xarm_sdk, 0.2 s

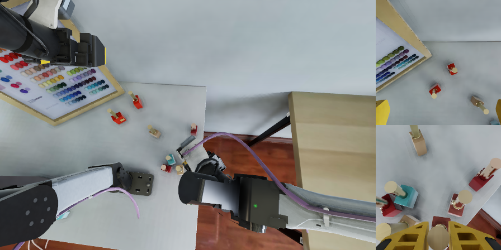R 91 3 103, 49 50 -72, 71 -71 -1, 13. L 273 274 302, 44 1 -90, 0 -100 -1, 93. Camera 29 -21 606, 31 9 -95, 10 -99 -6
right.set_servo_cartesian([91.1, 3.3, 102.6, -179.1, -44.3, 44.2])
right.set_gripper_position(120)
left.set_servo_cartesian([273.0, 273.8, 302.3, -179.7, -26.3, 0.1])
left.set_gripper_position(850)

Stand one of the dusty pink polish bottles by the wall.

right.set_servo_cartesian([97.3, 3.6, 153.6, -179.8, -44.3, 39.3])
right.set_gripper_position(0)
